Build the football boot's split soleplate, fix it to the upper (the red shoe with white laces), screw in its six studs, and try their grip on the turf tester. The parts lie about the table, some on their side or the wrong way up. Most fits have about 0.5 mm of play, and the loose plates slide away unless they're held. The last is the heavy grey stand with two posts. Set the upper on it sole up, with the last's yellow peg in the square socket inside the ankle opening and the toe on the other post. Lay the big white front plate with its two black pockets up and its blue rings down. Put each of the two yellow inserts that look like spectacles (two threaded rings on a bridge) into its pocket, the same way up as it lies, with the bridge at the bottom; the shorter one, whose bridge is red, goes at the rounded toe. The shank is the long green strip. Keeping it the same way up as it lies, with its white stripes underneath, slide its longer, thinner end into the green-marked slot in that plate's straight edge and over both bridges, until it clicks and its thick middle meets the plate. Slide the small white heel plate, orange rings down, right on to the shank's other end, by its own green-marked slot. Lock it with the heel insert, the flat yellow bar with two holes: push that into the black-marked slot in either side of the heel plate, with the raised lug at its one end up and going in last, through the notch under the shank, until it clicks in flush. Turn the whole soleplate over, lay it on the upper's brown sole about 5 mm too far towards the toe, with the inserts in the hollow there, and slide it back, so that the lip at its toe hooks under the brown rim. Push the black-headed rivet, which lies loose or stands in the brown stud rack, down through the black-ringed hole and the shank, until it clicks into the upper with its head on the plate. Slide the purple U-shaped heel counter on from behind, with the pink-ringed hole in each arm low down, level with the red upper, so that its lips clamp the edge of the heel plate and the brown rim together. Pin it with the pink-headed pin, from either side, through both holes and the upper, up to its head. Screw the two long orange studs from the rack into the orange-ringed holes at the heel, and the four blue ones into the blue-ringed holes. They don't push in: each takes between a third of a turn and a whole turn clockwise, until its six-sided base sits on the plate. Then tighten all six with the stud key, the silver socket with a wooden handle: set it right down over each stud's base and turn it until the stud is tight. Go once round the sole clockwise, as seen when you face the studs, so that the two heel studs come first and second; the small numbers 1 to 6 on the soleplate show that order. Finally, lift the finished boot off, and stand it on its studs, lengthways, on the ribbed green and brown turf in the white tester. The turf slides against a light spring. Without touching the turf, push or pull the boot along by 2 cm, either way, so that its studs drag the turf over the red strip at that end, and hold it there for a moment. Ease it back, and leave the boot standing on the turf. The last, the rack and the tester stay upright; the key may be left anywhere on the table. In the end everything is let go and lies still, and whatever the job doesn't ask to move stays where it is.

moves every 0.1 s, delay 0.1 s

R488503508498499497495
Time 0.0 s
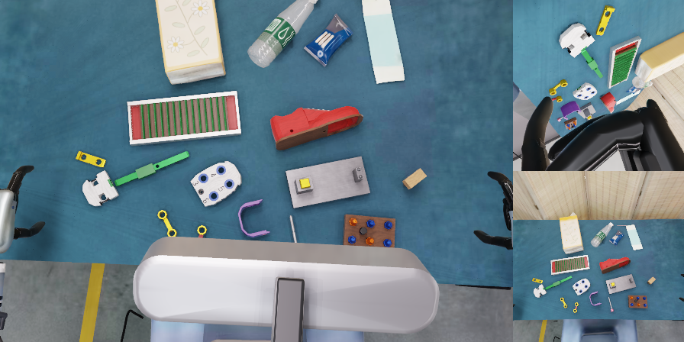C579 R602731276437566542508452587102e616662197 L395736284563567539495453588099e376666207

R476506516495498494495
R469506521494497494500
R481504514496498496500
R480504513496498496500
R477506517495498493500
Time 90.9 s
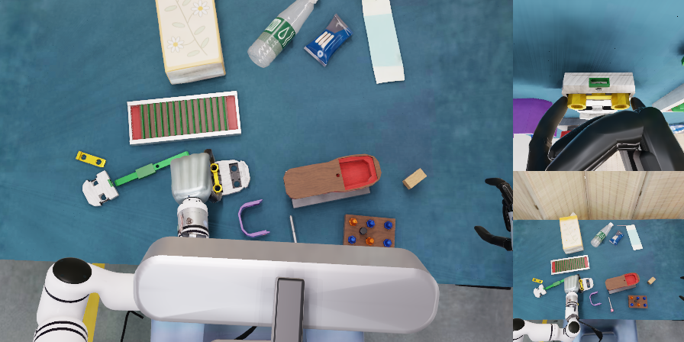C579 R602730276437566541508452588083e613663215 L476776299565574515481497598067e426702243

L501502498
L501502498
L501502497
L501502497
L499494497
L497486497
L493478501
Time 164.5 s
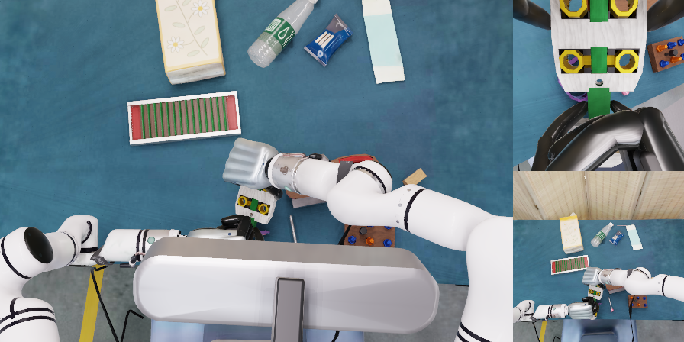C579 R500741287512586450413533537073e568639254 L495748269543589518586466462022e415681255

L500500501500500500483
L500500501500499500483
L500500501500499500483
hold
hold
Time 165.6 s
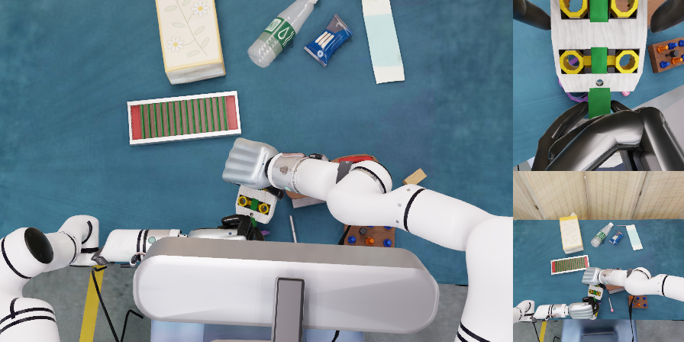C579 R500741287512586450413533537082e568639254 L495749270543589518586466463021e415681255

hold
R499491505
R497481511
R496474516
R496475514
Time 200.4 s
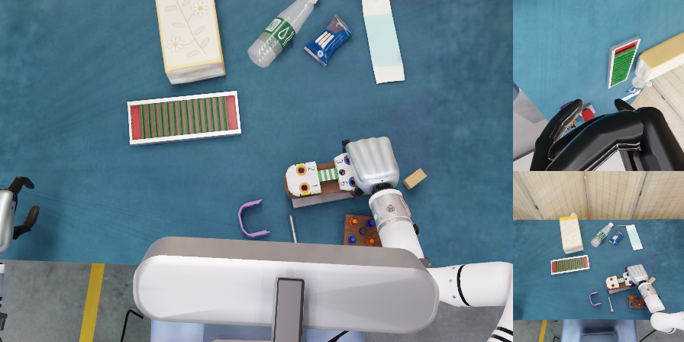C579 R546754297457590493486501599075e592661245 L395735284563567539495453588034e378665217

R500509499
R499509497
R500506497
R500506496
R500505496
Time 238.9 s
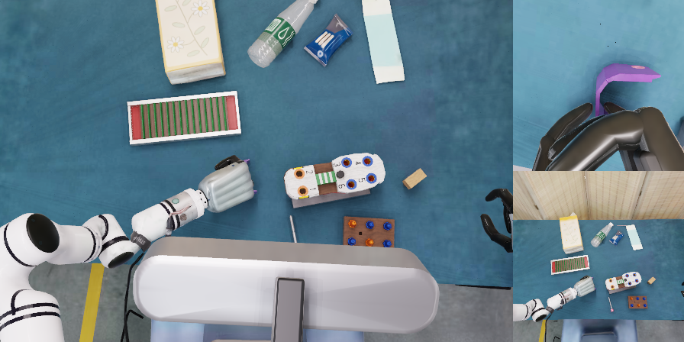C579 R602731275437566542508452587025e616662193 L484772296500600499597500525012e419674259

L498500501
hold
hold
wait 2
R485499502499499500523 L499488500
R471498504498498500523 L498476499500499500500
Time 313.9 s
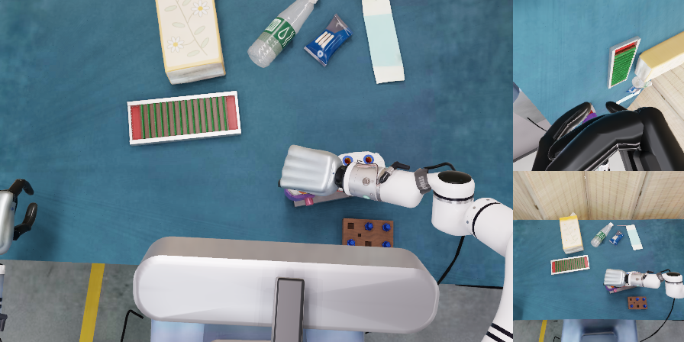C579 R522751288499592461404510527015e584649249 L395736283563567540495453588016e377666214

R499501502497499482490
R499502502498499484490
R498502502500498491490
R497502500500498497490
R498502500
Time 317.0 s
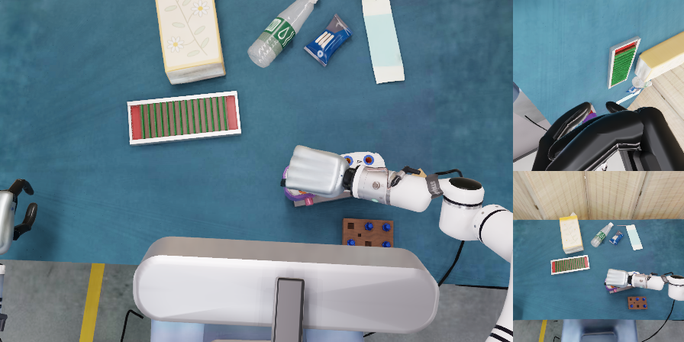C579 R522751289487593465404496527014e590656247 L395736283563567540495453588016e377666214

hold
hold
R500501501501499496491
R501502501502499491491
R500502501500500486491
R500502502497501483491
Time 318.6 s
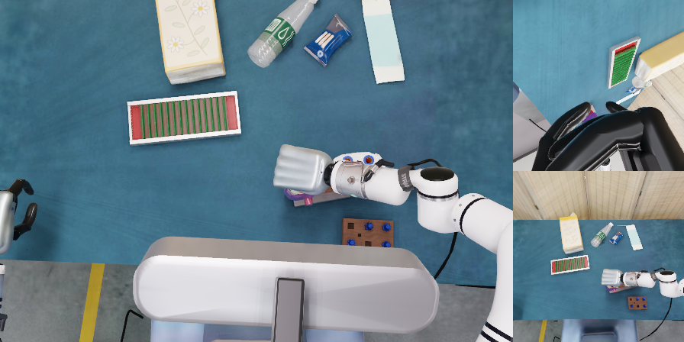C579 R521751290504594465404514526014e583648250 L395736283563567540495453588016e377666214

R503503498504500518491
R503504498503501515491
R502504498501501508491
R502505498
R502505499
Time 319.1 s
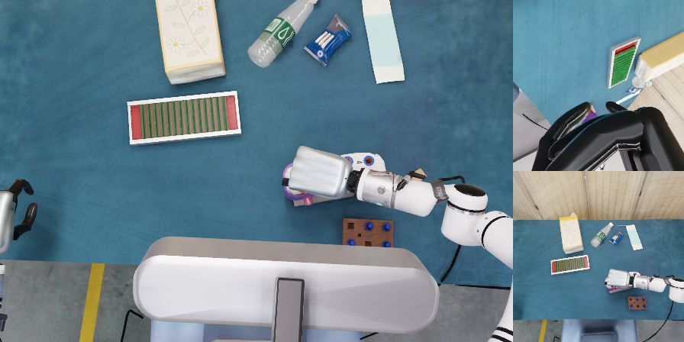C579 R522751290481594470404489527014e592661245 L395736283563567540495453588016e377666214

R501505499
R501505499
R501505499
R501505499
R501505499
R501505499
R501505499
R501505499
R501505499
R501505499
R501505499
R501505499
R501501499
R501496499
R502497499
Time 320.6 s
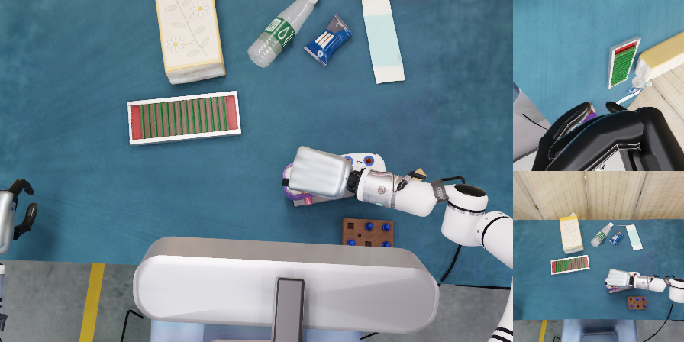C579 R522751289481594470404489527013e592661245 L395736283563567540495453588016e377666214

R501498500
hold
hold
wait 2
R500500503505499495491
R499501505509499490491
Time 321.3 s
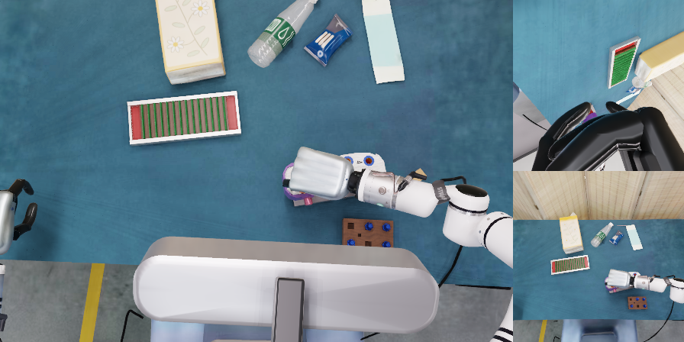C579 R523751289483594471404491526013e592659245 L395736283563567540495453588016e377666214

R498501504504500486491
R500502503498501483491
R499500504497500483491
R499501504497500484491
R499501504499500491491
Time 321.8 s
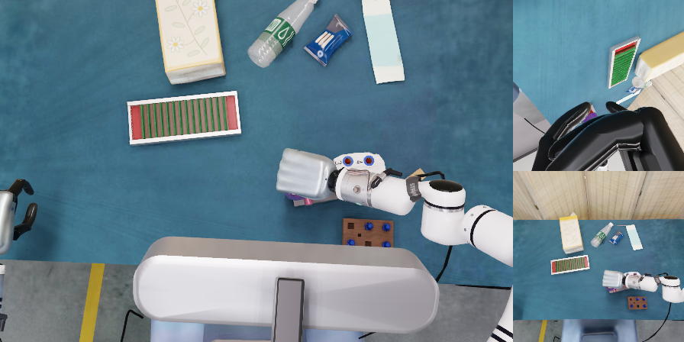C579 R522751290505596472404512525013e588650248 L395736283563567540495453588016e377666214

R499501504501500497491
R499501503
R498501503
R499501502502500507491
R500501502504500515491
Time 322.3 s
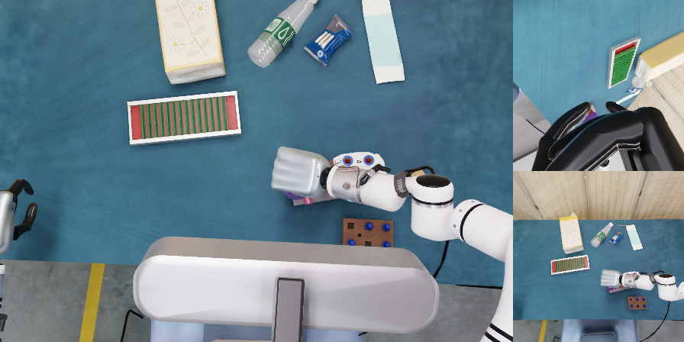C579 R521751290510595472405518525013e585648249 L395736283563567540495453588016e377666214

R502502500504500519491
R502502499504500519491
R503503499504500517491
R503503499503501515491
R503504499502501508491
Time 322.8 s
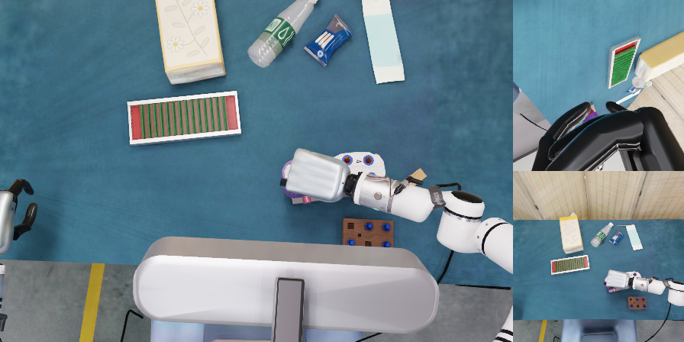C579 R522751291481596480404486525013e594662243 L395736283563567540495453588016e377666214

R502505499
R502504500
R502504500
R502504500
R502504500
R502504500
R502504500
R502504500
R502504500
R502504500
R502504500
R502504500
R502504500
R502504500
R502500500
R502496500
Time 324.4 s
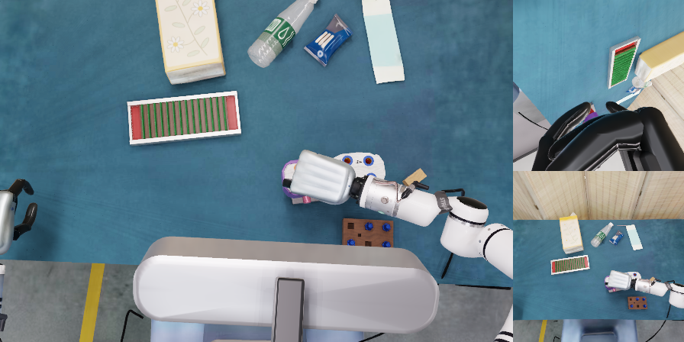C579 R522751290476595481405480525013e596667242 L395736283563567540495453588016e377666214

R501496501
R500497501
hold
hold
hold
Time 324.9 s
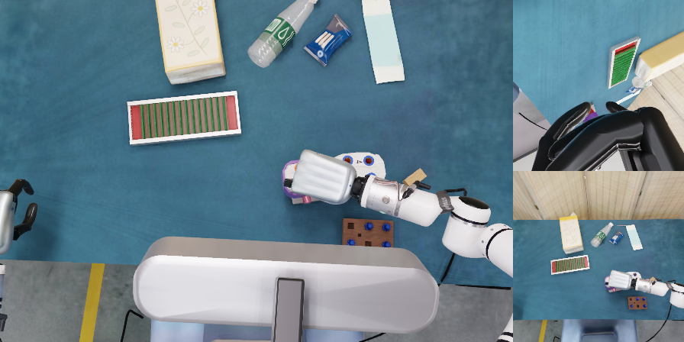C579 R523750290477595481405482525013e596664242 L395736283563567540495453588016e377666214

hold
R498501500497500494491
R497501501495500488491
R497501502496499484491
R500502502496500481491
R500502501496500482491
R499501502497500485491
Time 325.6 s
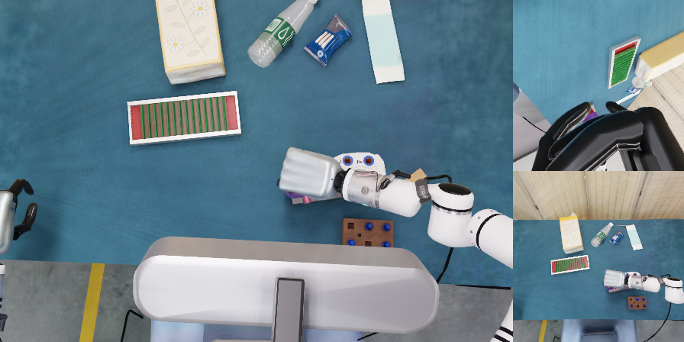C579 R521751290499596473404506526013e590653247 L395736283563567540495453588016e377666214

R499502502499499491491
R497501502500499497491
R498501501
R497502500
R498501500502500508491
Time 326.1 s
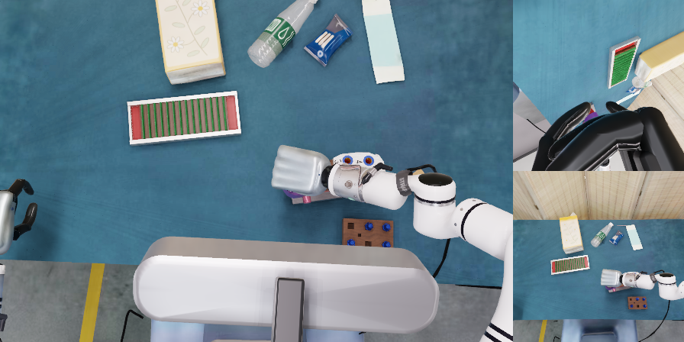C579 R520751291509595471405517525013e585649249 L395736283563567540495453588016e377666214

R499501500504500516491
R502501499504501519491
R502502499504500519491
R502502498503500517491
R503503498503500515491
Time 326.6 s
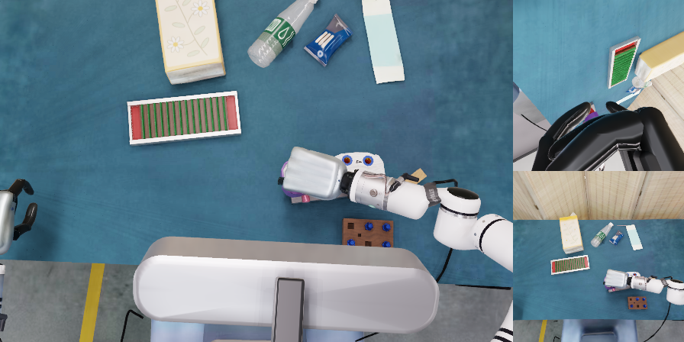C579 R521751291483596478404489525013e593661244 L395736283563567540495453588016e377666214

R502504498502500508491
R502505498
R502504499
R501504499
R501504499
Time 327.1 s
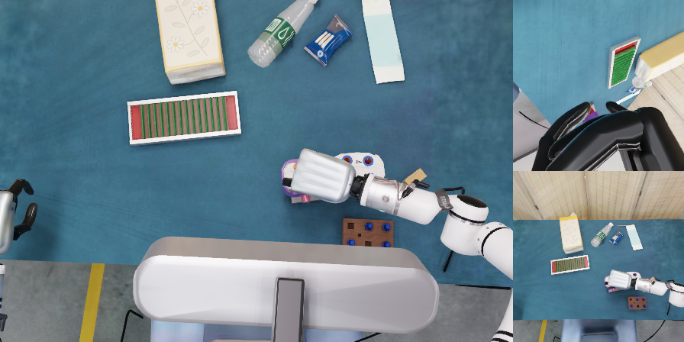C579 R522751291473594481406478525013e595668242 L395736283563567540495453588016e377666214

R501504499
R501504499
R501504499
R501504499
R501504499
R501504499
R501504499
R501504499
R501504499
R501504499
R501500499
R501496499
R501496499
R500497501
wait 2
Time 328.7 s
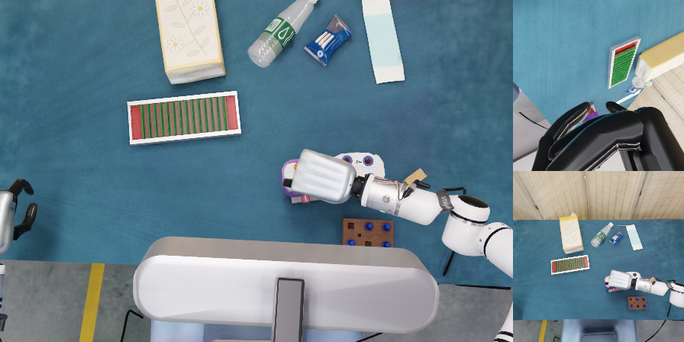C579 R522751290474595480405479525013e595666242 L395736283563567540495453588016e377666214

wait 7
R500500501498500494491
R499500503496500487491
R499500503496500483491
R501502502497500481491
R501503501497500482492
R500502502497500484492
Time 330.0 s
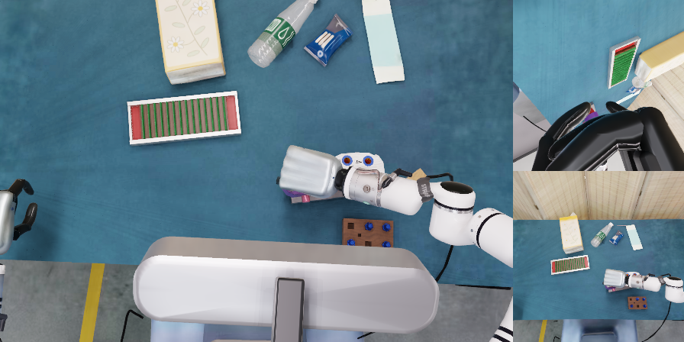C579 R521751291494596474403501525013e591655246 L395736283563567540495453588016e377666214

R499502502498500491492
R499501502500499497493
R500502501500500499494
R498502501500500499494
R499501501502500507494
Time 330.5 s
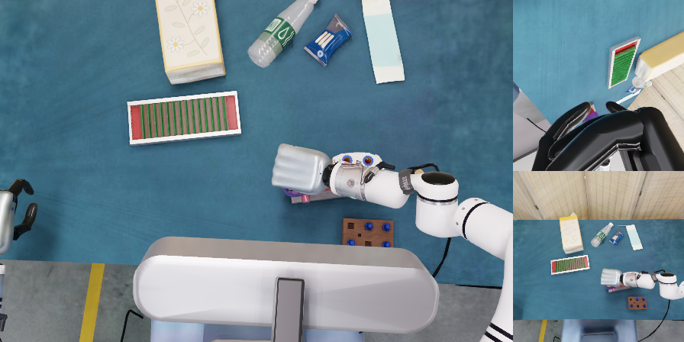C579 R520751291507595471404514525011e585650249 L395736283563567540495453588016e377666214

R500501501504500515494
R502501499504501519494
R503501499504501519494
R503502498504500517494
R503503498504500515494
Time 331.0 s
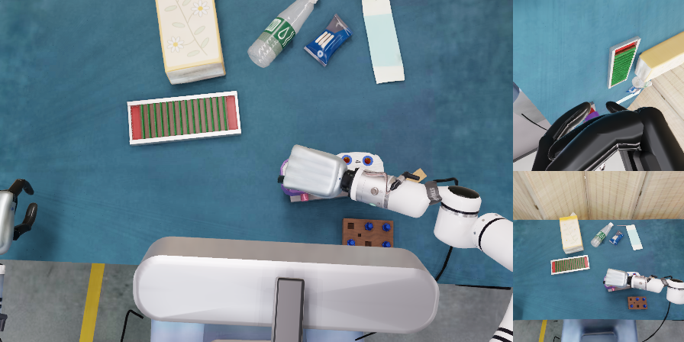C579 R521751292481596478404487525011e593662244 L395736283563567540495453588016e377666214

R503504499502500509494
R502504499
R502504499
R502504499
R502504500
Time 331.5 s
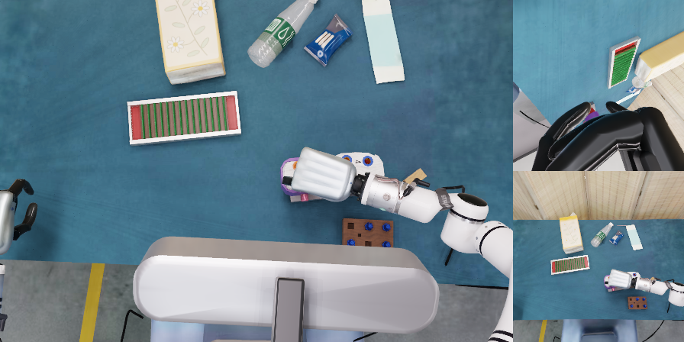C579 R521751291470594481406475524011e595670242 L395736283563567540495453588016e377666214

R502504500
R502504500
R502504500
R502504499
R502504500
R502504500
R502504500
R502504500
R502504500
R502504500
R502499499
R502495499
R501495500
R500497501
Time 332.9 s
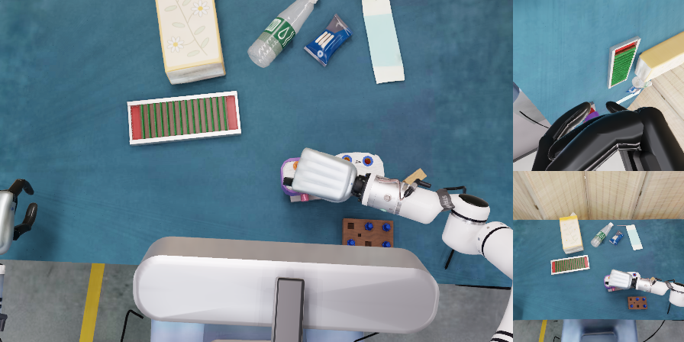C579 R522751291471594480406476525011e595668242 L395736283563567540495453588016e377666214

hold
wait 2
R500500501498500495494
R499501501495500490494
R498500502494500489494
R499501502494501488494
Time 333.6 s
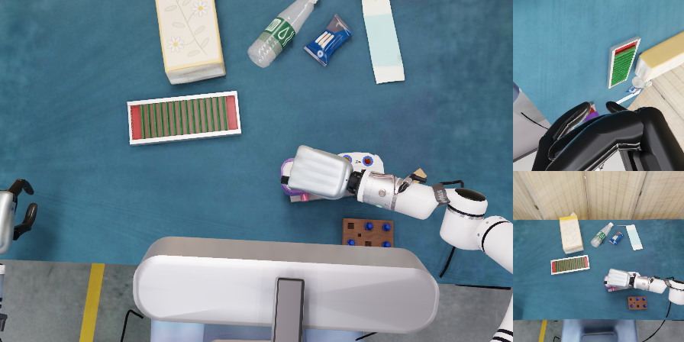C579 R521750291479595476404485526011e593663244 L395736283563567540495453588016e377666214

R500502502495500485494
R500502501496500482494
R499501502497500483494
R499501502497500485494
R499501502499500491494
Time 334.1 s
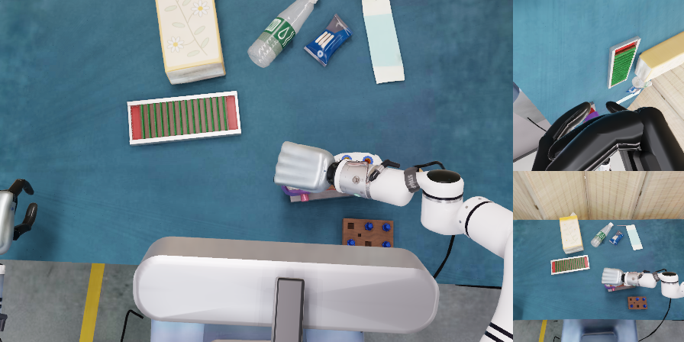C579 R520751291504594466405513527011e585649250 L395736283563567540495453588016e377666214

R498501501500499497494
R498501501
R497501501
R498501501502500507494
R499501500504500515494
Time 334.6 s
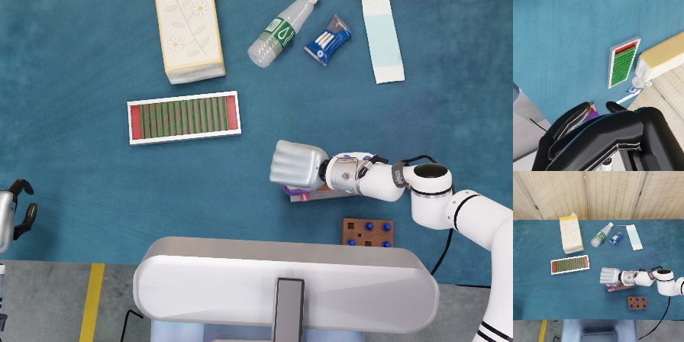C579 R519751292507594466405517526011e582648251 L395736283563567540495453588016e377666214

R502501499504501519494
R502502499504501520494
R503502499503500518494
R503502498503500515494
R502502498502500508494
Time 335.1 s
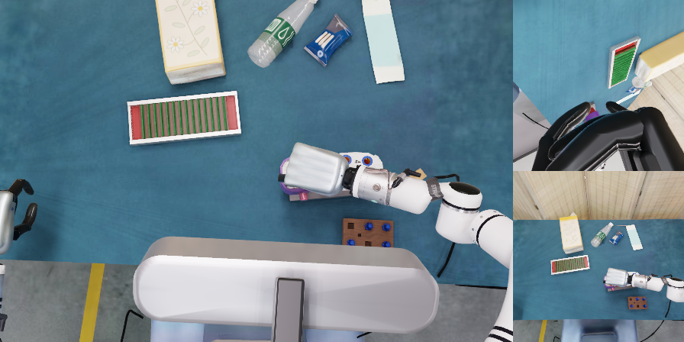C579 R521752292478594474405485526011e592663245 L395736283563567540495453588016e377666214

R501502499
hold
hold
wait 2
R500501499500508501494
R500501499500515501494
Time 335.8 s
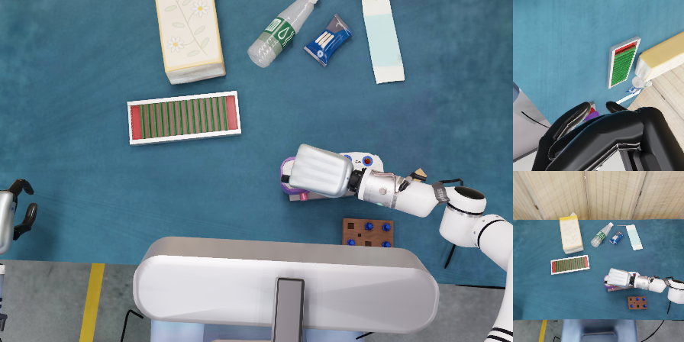C579 R521752292474594476406480527011e594668243 L395736283563567540495453588016e377666214

R501500500498519500494
R501500500498519500494
R502500500498520501494
R501500500498520502494
R502501500497519502494
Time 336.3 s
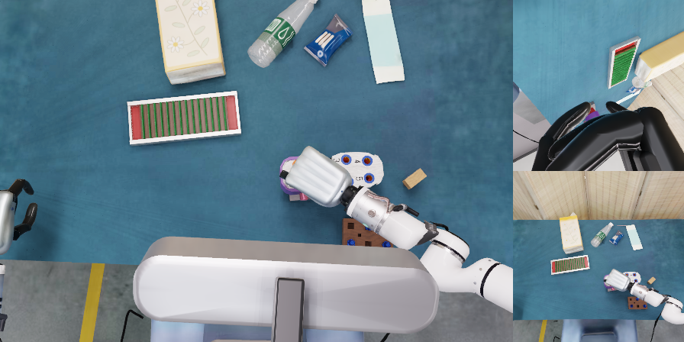C579 R521752292469594486416480551011e603674231 L395736283563567540495453588016e377666214

R501501499497513502494
R500499498496513504494
R500500499498509503494e499499504
R500502499497514503494
R501501499499516500494
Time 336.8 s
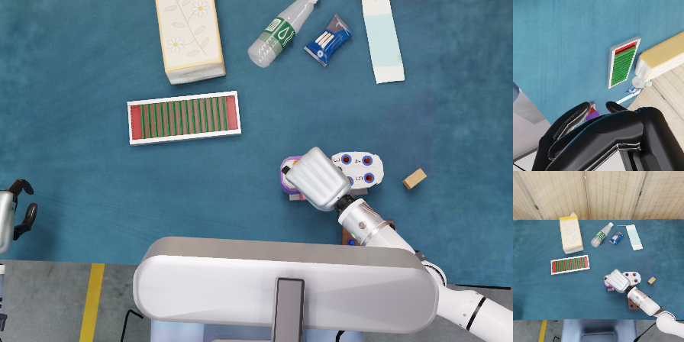C579 R521752292465594493432480570011e604690217 L395736283563567540495453588016e377666214

R500501499498520502494
R500501499499519501494
R500501499499512501494
R500501499499504501494
hold
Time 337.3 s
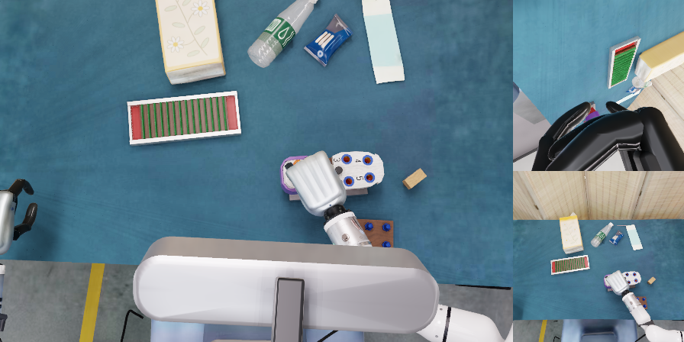C579 R521752291464593502452480585011e599695220 L395736283563567540495453588016e377666214

hold
hold
R500501500500500500514
R500501500500500500508
hold
hold
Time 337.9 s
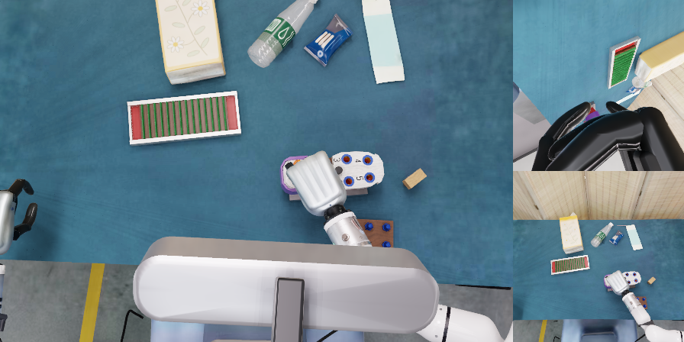C579 R521753292464593502452480585013e599695220 L395736283563567540495453588016e377666214

hold
hold
R499500499500500500516
R500500499500500500516
R500499500500500500510
hold
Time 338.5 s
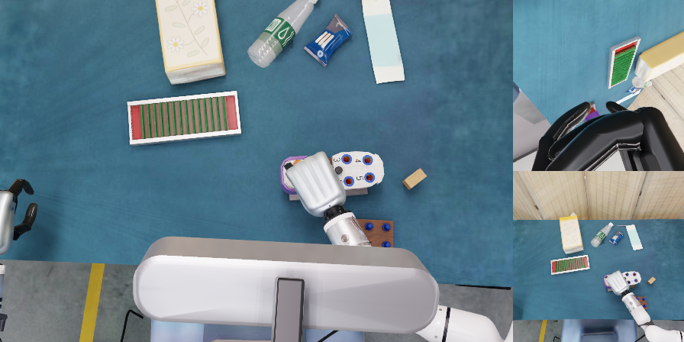C579 R521753291464593502452480585022e599695220 L395736283563567540495453588016e377666214

hold
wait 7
R499484500
R498468499500499501500
R486466494501495507500
R476474489502491512500
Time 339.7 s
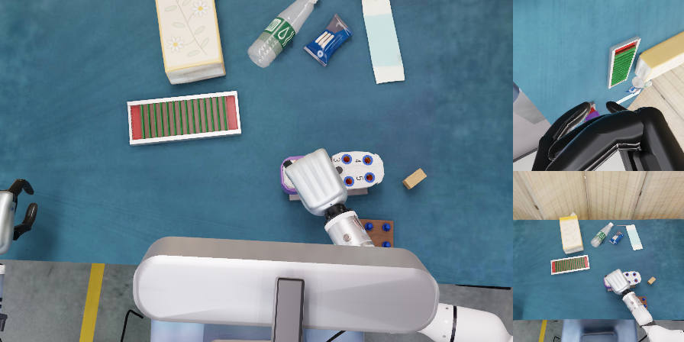C579 R519744291461592501451478584023e600691222 L395736283563567540495453588016e377666214

R471479486503489513506
R472481487503489512506
R481489491502493508505e501504492
R480489490502492508505
R475486488503490511505
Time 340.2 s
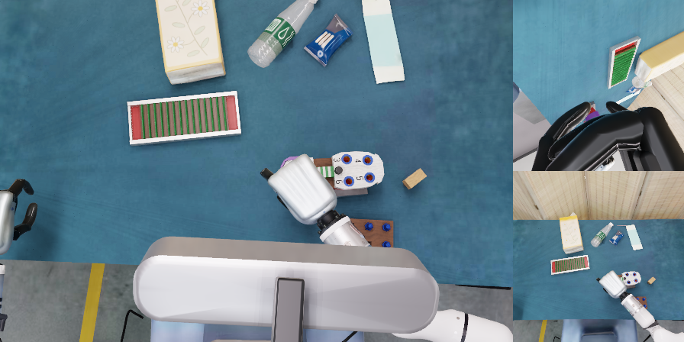C579 R506734286443582497444464575026e603692216 L395736283563567540495453588016e377666214

R481490491503492507500
R494498497501490501500
R499501500498486499500
R511509506500484491500e511463527
R517513508501483487500
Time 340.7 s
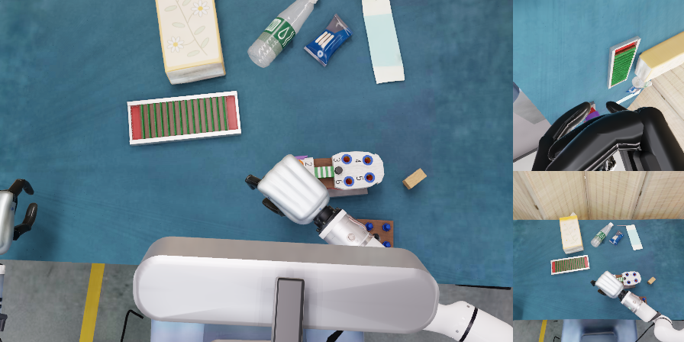C579 R500731283436575486437459566027e603693213 L395736283563567540495453588016e377666214

R520513511502483486500
R519512510502483486500
R518512509501483487500
R518512509500483488500
R518513509500483488500
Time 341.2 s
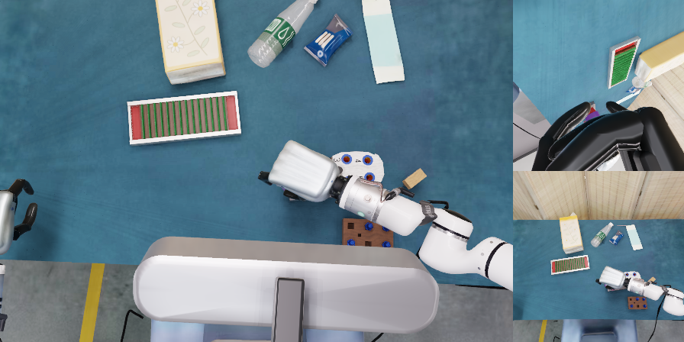C579 R510738287460585466413477544027e599662239 L395736283563567540495453588016e377666214

R517513508499482488500
R516512506499484489500
R512511504499486491500
R509510501498489493500
R506510500499492495500
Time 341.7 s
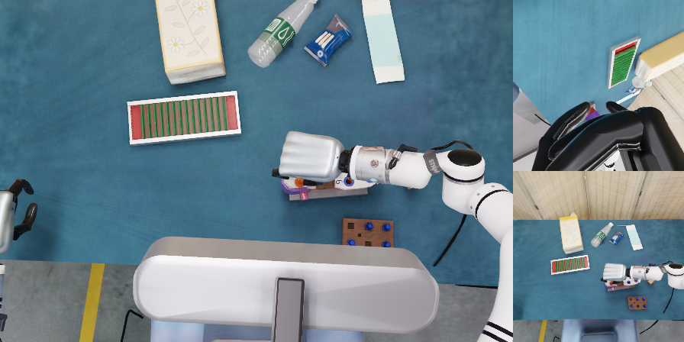C579 R518743292485589456403495522027e585654250 L395736283563567540495453588016e377666214

R503510498499495497500
R502510498499497498500
R502510499
R503510499499498499500
R503510499498498498500
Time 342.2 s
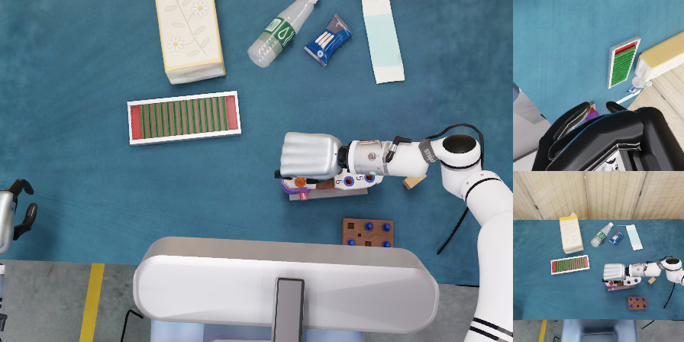C579 R520746292492589455401499515027e581657252 L395736283563567540495453588016e377666214

R502508498499498498500
R500504498
R501502498
R501502499
R501502498
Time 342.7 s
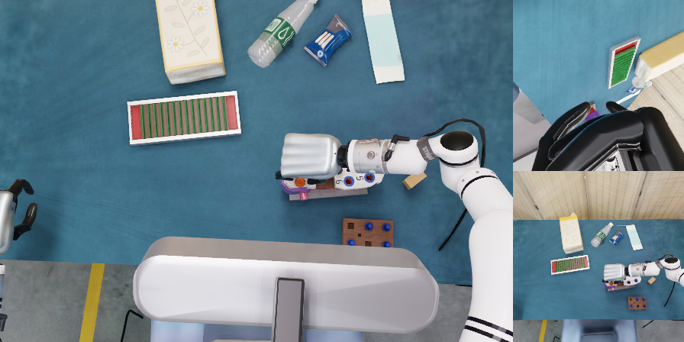C579 R520748292494589454401500513027e580660253 L395736283563567540495453588016e377666214

R501502499
R500502499
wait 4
R500504500
R501507500
R501508500
R501508500
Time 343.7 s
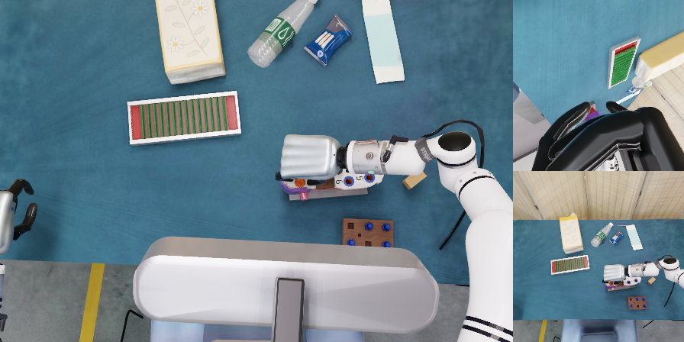C579 R521750292494588454401501513027e579661253 L395736283563567540495453588016e377666214

R500505499
R501505499499500501500
R501506500
R500505499
R500503498500500500492
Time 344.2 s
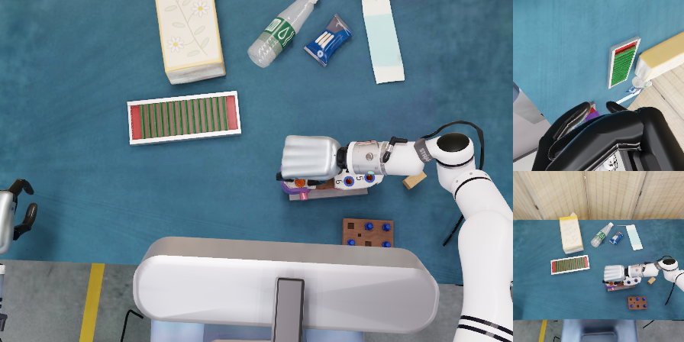C579 R521753292494588453401500513027e578665253 L395736283563567540495453588016e377666214

R500502499500500500492
R501501500500500500485
R500501500500500500488
hold
hold
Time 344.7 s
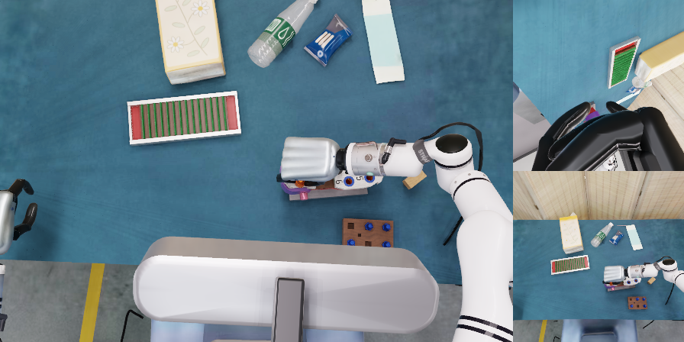C579 R521754292494588453401500513016e579665253 L395736283563567540495453588016e377666214

R500501500500507500500
R500501500500515500500
R502500500499519500500
R502500500499519500500
R502500501499519500500
R502500501499520500500
